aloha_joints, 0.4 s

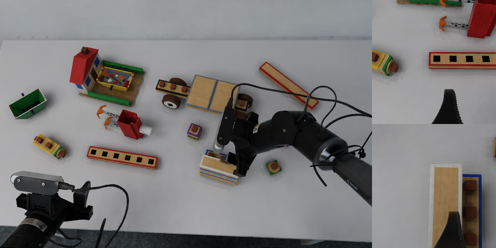R joints 30 92 -57 31 42 -65, 270 -59 115, 13 47 -87, 97 -26 0, 49. L joints -3 21 -20 -6 43 9, 171 274 172, 75 -11 -65, -17 -99 -2, 56. Camera 1 -6 849, 41 6 -91, 1 -100 -6
[-0.048, 0.373, -0.341, -0.109, 0.744, 0.153, 0.56, 0.519, 1.604, -0.996, 0.536, 0.741, -1.127, 0.49]

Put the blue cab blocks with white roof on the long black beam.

[-0.048, 0.373, -0.341, -0.109, 0.744, 0.153, 0.57, 0.562, 1.533, -0.868, 0.559, 0.652, -1.106, 0.50]
